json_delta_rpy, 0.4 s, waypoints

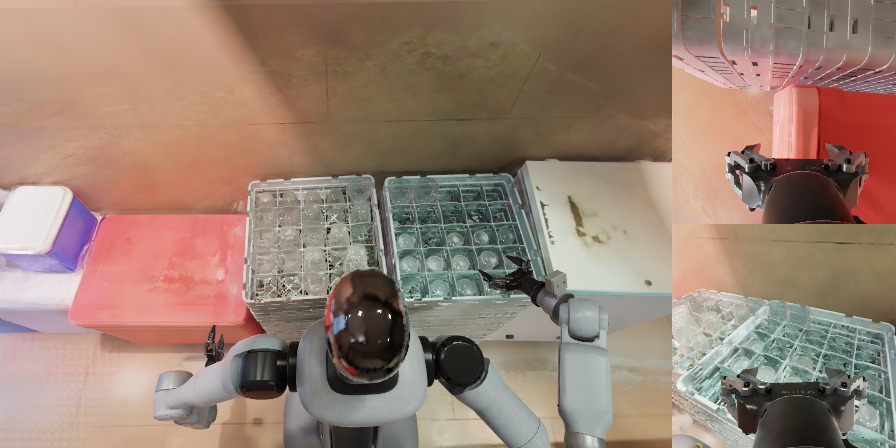R 299 -430 885, 74 34 -58, 42 -91 -1, 101. L 225 499 474, 99 -3 -13, -13 -3 -99, 100. Camera -115 50 1942, 47 -1 -88, -4 -100 -1

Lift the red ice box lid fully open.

{"left": {"position": {"x": 0.5, "y": 10.9, "z": -5.5}, "rotation": {"roll": 2.2, "pitch": -2.3, "yaw": -0.1}, "grip": 1.00}}
